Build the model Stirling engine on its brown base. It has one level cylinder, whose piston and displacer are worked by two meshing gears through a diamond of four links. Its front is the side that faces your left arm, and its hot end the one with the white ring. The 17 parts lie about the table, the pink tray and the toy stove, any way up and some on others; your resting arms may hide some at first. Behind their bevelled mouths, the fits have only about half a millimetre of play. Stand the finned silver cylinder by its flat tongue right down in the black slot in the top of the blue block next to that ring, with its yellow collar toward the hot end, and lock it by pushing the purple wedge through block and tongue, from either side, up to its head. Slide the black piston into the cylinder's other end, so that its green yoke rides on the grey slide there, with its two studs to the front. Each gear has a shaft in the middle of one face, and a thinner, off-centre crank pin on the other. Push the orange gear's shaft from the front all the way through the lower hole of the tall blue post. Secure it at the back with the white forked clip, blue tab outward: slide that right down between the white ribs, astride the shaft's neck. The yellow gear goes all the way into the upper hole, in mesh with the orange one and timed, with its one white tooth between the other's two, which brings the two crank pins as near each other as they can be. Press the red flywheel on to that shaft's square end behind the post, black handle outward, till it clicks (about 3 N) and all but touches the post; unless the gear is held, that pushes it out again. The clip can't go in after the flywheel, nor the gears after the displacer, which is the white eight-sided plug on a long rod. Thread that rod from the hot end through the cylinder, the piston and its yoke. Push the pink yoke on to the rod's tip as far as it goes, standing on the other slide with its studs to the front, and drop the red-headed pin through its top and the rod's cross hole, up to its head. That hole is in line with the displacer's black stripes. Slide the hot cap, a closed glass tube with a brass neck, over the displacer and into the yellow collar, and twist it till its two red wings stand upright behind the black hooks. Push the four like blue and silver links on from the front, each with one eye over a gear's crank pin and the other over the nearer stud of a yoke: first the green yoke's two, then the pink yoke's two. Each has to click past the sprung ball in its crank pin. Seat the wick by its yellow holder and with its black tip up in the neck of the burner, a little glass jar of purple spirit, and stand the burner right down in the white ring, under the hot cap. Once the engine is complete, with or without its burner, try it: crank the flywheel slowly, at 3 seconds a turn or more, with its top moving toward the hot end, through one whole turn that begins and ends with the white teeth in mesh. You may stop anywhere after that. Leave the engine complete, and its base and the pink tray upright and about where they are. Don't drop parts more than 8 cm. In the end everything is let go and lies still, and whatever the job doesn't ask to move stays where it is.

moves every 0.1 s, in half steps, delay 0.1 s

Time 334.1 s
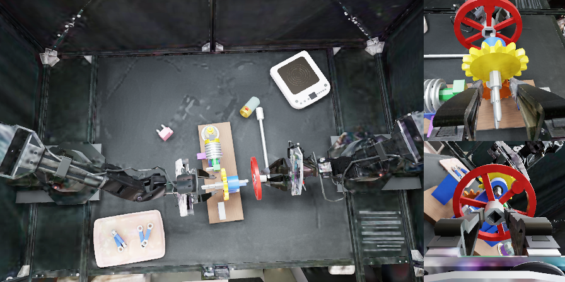C576 R537728278401504486488425565026 L506725273590542512513499401030

R493484488501498510490
R497486488499498508490
R499486488500496506490
R497486490500496506490
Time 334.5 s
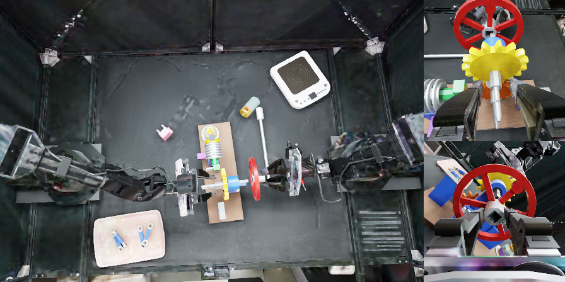C576 R537728277401503486489425565026 L506725273590542512513499401030

R497486492500498506490
R499488492
R500492494
R500496496
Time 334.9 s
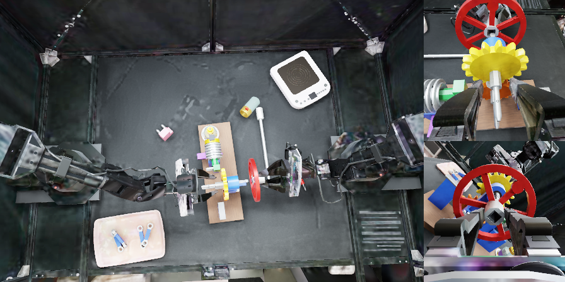C576 R536726276401501485489425565026 L506725273590542512513499401030

hold
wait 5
R492498499502502500490 L506502500
R484496501504502502490 L512500501
R486498499 L512498503
